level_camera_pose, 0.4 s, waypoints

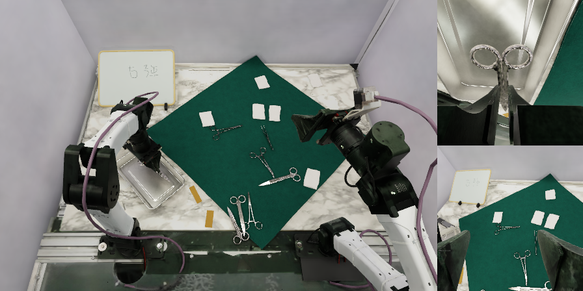R 235 583 421, -41 6 91, 88 28 38, 88. L -209 879 419, -2 100 -5, 68 5 73, 12. Camera 946, 1 87 49, 100 -1 0
R559646355459506591588528538088 L448720355498600495568505573012

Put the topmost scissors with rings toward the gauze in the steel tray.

L447732354499600498573502569000
